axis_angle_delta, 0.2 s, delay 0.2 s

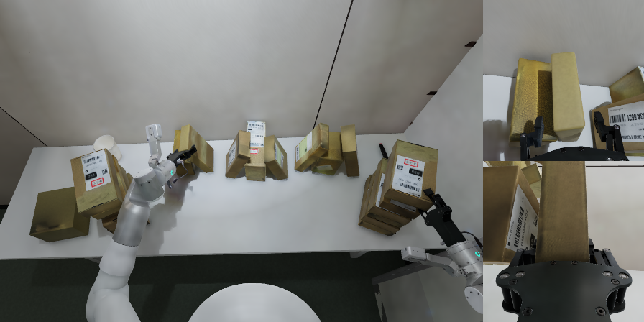R 408 -483 285, 97 24 -11, 10 3 99, 48. L 636 256 185, 81 -17 -56, 5 -93 36, 66. Camera 105 -3 1030, 50 5 -87, 2 -100 -4

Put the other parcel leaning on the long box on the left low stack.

right position: 0.1 -0.1 -0.5; rotation: -0.19 0.98 0.00 4.8; gripper: 6.0
left position: 1.3 -0.4 -1.0; rotation: 0.29 0.94 0.16 0.1; gripper: 2.5
